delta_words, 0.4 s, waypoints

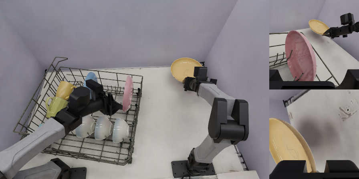R 291 750 576, 14 74 65, -15 67 -73, 6. L -82 646 361, 74 35 57, 67 -37 -64, 44. Camera 844, 0 82 57, 100 0 0

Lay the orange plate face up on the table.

R right 2 down 25 near 9 tipnear 4 cw 1 tipleft 4 close 6 L close 1
